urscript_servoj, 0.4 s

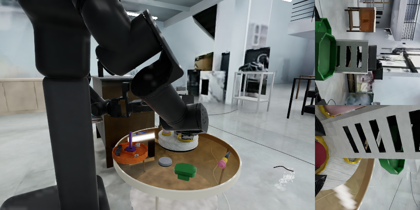R joints -21 -33 55 -62 -27 -11 24, 454 -103 86, 48 72 -50, 83 -56 0, 58. L joints 1 22 -52 -70 8 -44 21, 372 7 210, 87 -49 8, -49 -87 0, 94. Camera -2 -698 377, 44 87 -21, 89 -45 1
servoj([-0.3642, -0.5743, 0.9674, -1.0864, -0.4713, -0.1907, 0.4176]) # right
rq_move(97) # right
servoj([0.0223, 0.3804, -0.9139, -1.2200, 0.1396, -0.7686, 0.3653]) # left
rq_move(0) # left

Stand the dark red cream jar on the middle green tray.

servoj([-0.3712, -0.5568, 0.9700, -1.0586, -0.4664, -0.1975, 0.4203]) # right
rq_move(188) # right
servoj([0.1297, 0.4753, -0.8666, -1.4025, 0.0942, -0.6838, 0.5139]) # left
